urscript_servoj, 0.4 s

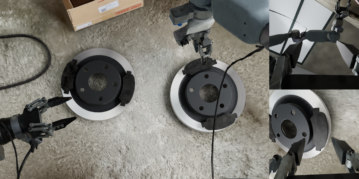R joints -8 60 -55 44 -3 -15 -79, 432 -289 93, -37 0 -93, 93 0 -37, 54. L joints 15 -31 68 -72 90 22 -75, 349 128 325, 0 -100 1, 87 0 -50, 67. Camera 135 28 1331, 20 -7 -98, -31 -95 0
servoj([-0.1314, 1.0533, -0.9669, 0.7739, -0.0500, -0.2572, -1.3807]) # right
rq_move(118) # right
servoj([0.2694, -0.5489, 1.1955, -1.2548, 1.5747, 0.3820, -1.3156]) # left
rq_move(86) # left

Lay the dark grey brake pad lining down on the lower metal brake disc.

servoj([-0.0025, 0.9093, -1.0221, 1.0448, 0.0069, -0.3761, -1.4716]) # right
rq_move(120) # right
rq_move(85) # left
